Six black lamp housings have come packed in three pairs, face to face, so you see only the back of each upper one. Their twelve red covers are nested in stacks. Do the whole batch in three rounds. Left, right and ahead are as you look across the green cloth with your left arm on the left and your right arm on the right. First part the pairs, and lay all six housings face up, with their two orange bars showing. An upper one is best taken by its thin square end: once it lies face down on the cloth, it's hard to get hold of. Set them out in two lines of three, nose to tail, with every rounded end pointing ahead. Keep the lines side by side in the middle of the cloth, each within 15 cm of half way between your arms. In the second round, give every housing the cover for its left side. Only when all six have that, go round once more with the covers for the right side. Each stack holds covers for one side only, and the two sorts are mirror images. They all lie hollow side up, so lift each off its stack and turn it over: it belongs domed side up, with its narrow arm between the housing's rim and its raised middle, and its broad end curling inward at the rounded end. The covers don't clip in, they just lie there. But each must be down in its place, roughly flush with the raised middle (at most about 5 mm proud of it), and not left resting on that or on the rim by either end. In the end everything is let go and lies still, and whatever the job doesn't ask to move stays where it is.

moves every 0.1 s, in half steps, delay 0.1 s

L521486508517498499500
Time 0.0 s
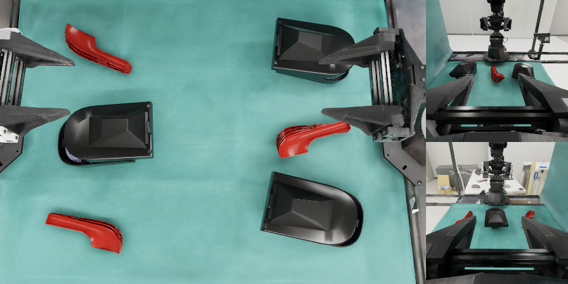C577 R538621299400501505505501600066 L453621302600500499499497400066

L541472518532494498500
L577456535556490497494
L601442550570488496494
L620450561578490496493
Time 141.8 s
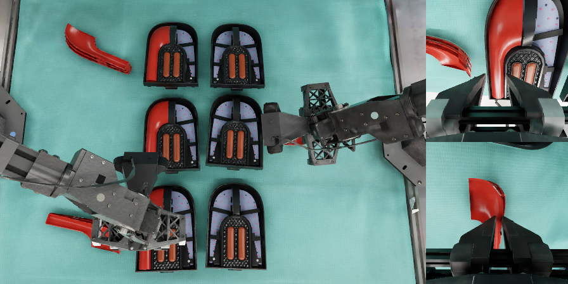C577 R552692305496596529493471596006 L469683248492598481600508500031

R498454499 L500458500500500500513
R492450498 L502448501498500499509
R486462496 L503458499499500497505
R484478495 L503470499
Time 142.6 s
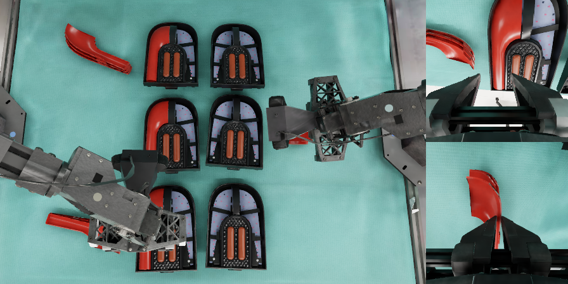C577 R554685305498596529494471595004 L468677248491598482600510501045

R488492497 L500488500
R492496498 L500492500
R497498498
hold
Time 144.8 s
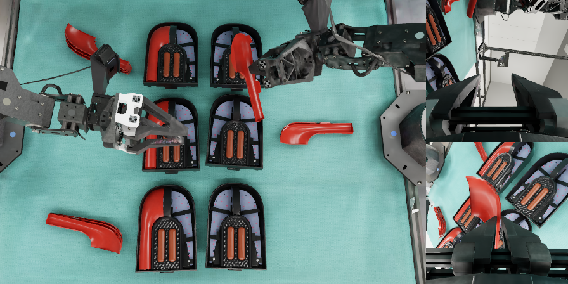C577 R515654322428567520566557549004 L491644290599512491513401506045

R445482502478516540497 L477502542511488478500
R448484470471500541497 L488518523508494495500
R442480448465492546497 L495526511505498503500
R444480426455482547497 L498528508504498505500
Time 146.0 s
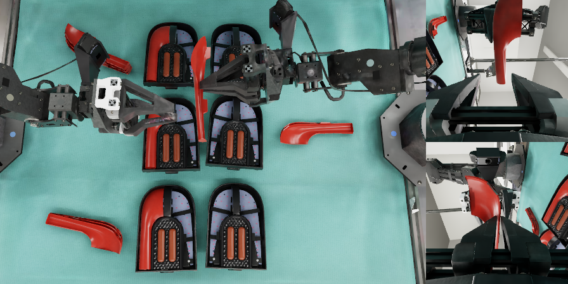C577 R496640308402519494519598498004 L487643298600499497499400501045

R505516491
R502512492
R501508494
R500504496
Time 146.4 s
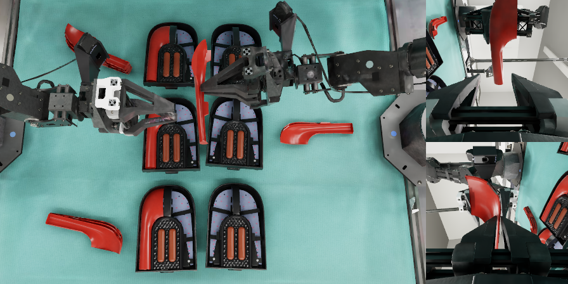C577 R496641307402520493521598498004 L487643298600499497499400501045

hold
hold
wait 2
L515500502497500498495
L531498507495498497495
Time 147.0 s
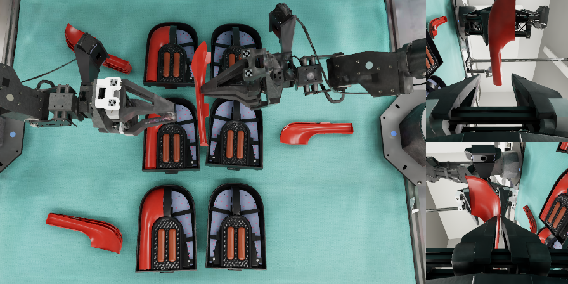C577 R496642307402521493521598498004 L487643298600499498499400501045

L551494512493496496494
L563486515493496493500
L551488512494496494500
L537488508496498495500
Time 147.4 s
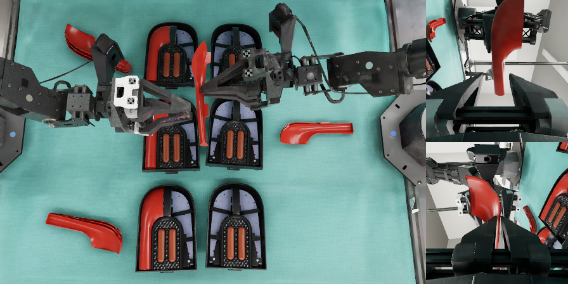C577 R496642307402521493521598498004 L494644299600498499498400503039

L521488504
L512488503
L510490503
L507490504
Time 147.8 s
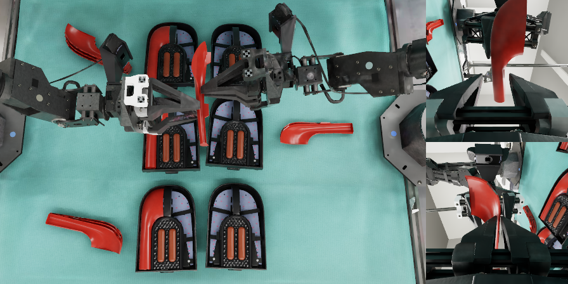C577 R496642307402521493521598498004 L497644299600498499498400504039

L507488504498500496462
L507488504498500496462
L506490501499500497475
L503492502499498497482
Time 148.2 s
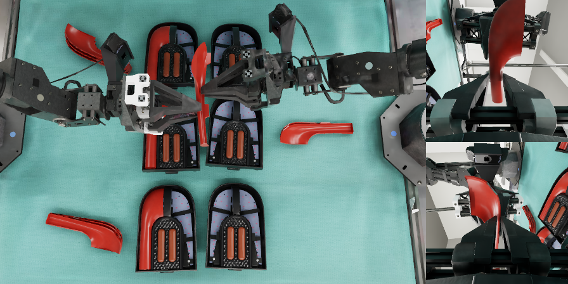C577 R496642307403521493521598498004 L498643299600497499497400505019

L503494502498498499482
L503494502499500497482
R500498500499500502514 L503492502
R500496500499500502507 L503494502
L503492502
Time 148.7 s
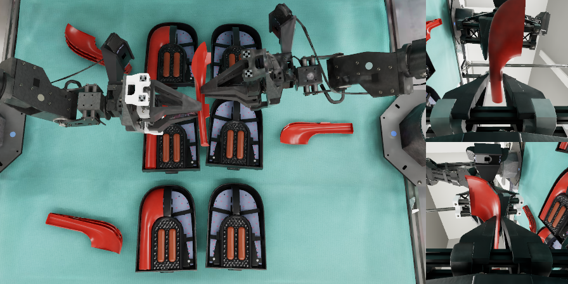C577 R496642307402521493521598498009 L498643299600496499496400505019

hold
hold
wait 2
R524496507505502499506
R548494517509506496506
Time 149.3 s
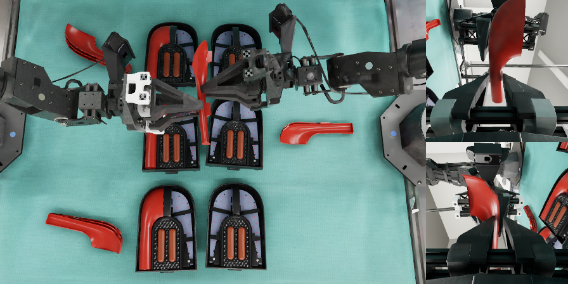C577 R497642307402521493521598497011 L498643300600496499496400505019

R565498551531516484508 L510510483496504514490
R570506585552528473505 L524522465495508527490
R574520594558528458500 L526532434490514550490
R575530585555522449500 L526534408487520564490
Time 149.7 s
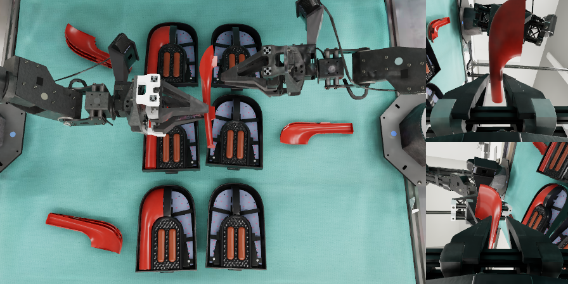C577 R506643314405532507532593516020 L501647298600508498508401508019

R582538557547508438500 L514530396487520574490
R591542535541496433500 L502528401493516577490
R584536509532482440500 L489522407496512580490
R557520490516478458500 L487506436499508551490
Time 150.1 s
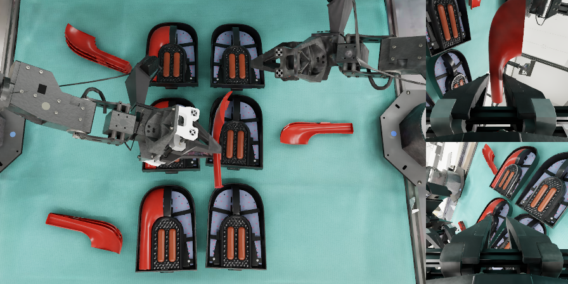C577 R522652322425562524565562544020 L503654280582555486556418512019

R561522469505470456500 L484508438498508553490
R565524451505458454500 L487520433500508566490
R569526437506448452500 L488526420498508581490
R568530431508442453507 L502542405496512584490
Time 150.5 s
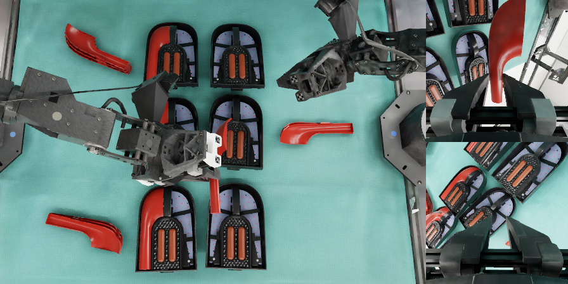C577 R535659314442581510566540564020 L501657270556581483583445510019

R566532426508436453507 L515554399494512583490
R564538434512436453509 L513570402491518581490
R563544442515436453506 L504578404488522577490
R558554463525440452510 L495570431489518552490
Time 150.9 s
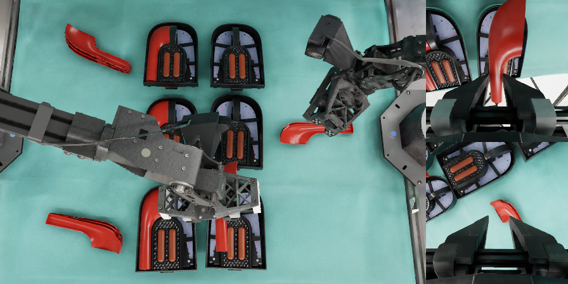C577 R547666303463593499548521585030 L504667257516596477599485504019

R552558480534444453508 L490556454494512529490
R539560498543446456512 L491522473495506511490
R529560510551448459508 L492502483497504505490
R516546517547458470509 L492488486
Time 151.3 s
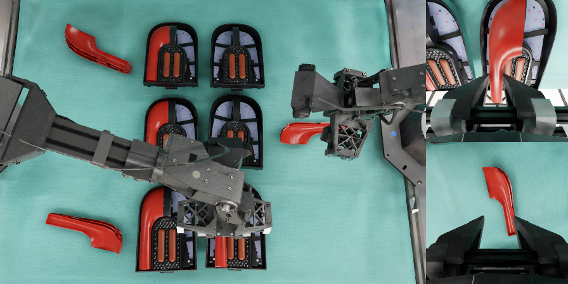C577 R558678299492599513513488598045 L504678251497596474600503499019

R505532515539466479505 L494484487
R498514511522482490500 L491486488
R499506506512492496500 L491484488
R499502506 L493488489
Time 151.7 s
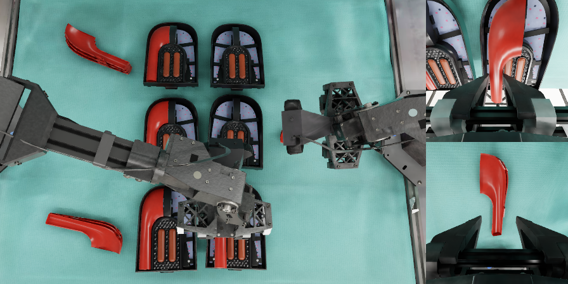C577 R559682301497596528497472596050 L504678250496596474600504499019

R498500503 L495488492
L498488496
L500490500
L502488501
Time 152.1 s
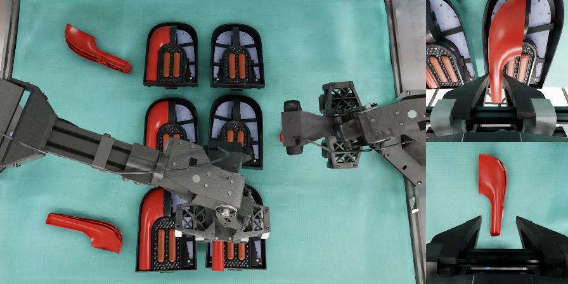C577 R559682301497596529497471596050 L503678249495596473600505498019

L502490501
L500492500
L502494501
hold
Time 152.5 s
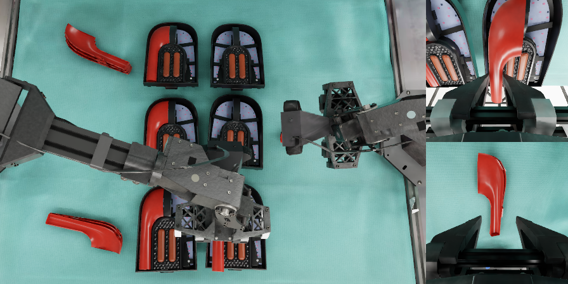C577 R559682302497596529497471596050 L503676249496596473600504498019

hold
hold
hold
R491514506500502500489 L496512507507502504490
R482526510500504500489 L493522512512504507490
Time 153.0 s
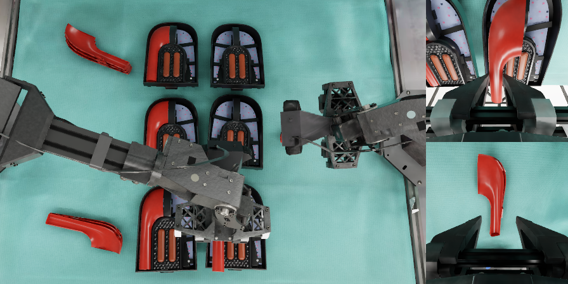C577 R559683302497596529497471596048 L503676250496596473600504498019

R472544518499506502480 L493534512513506510490
R470554526499508502485 L491550506513506510490
R478538521499506502492 L493548503508504510490
R488528516 L495538501505502508490
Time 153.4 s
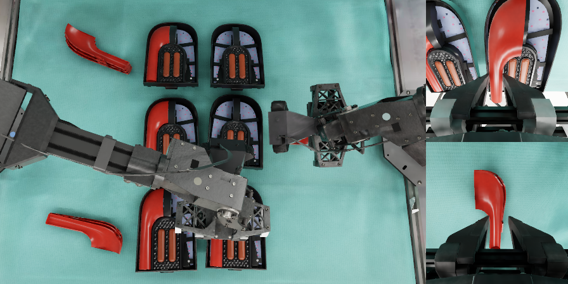C577 R555690304498596529499471596026 L502678252493597479600507495019

R497528512 L496530500504500505490
R500522512 L496530500
R504514509 L497528498
R509508508 L494528494
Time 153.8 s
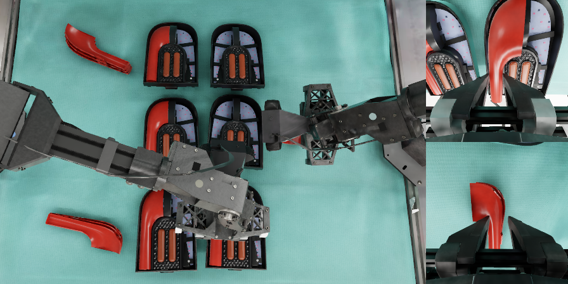C577 R552693305496596529499471596026 L502679252492598480600507495018

R509504505 L494528491501502505490
R510504506 L495526492
R510504506 L495526492
R509504505 L497524493
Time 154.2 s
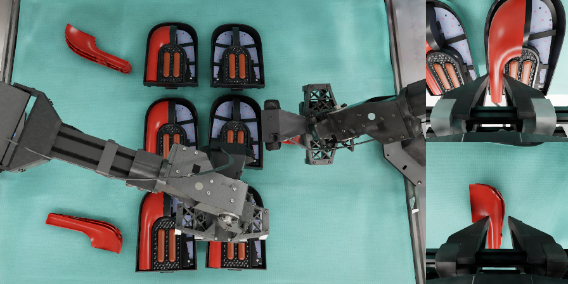C577 R552694305497596529499471596026 L502680251492598480600507494018

R507502504 L498526496
R504500500499502497475 L495524497502500504514
R503500499501500498475 L495524497502500504512
R500500500500500500487 L495518497502500504510
